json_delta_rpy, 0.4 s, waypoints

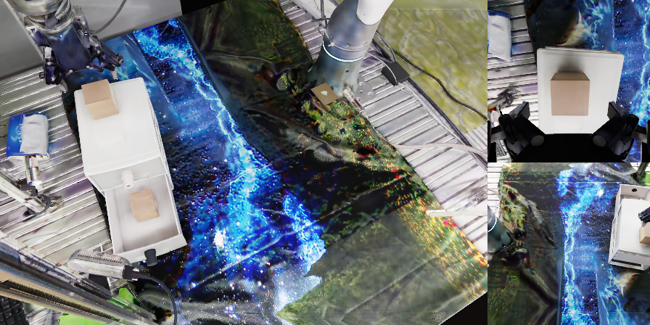R 656 -84 280, 0 -4 -100, -99 13 0, 95. Camera 614 504 895, -24 -39 -89, -88 47 3

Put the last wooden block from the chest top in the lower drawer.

{"arm": {"position": {"x": -2.4, "y": -2.4, "z": -38.1}, "rotation": {"roll": -0.3, "pitch": 0.0, "yaw": 1.0}}}
